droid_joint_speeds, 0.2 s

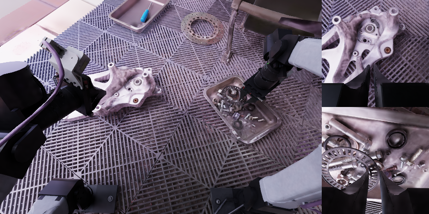R joints -9 106 74 -51 7 43, 332 -297 54, 10 -13 -99, -79 -61 0, 17. L joints -2 45 36 -18 24 11, 275 181 193, 80 -42 -42, -46 -89 1, 5. Camera 46 3 565, 44 2 -90, 2 -100 -1

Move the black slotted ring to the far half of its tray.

[0.00, 0.00, 0.00, 0.00, 0.00, -0.01, 1.00, 0.00, 0.00, 0.00, 0.00, 0.00, 0.00, 0.95]
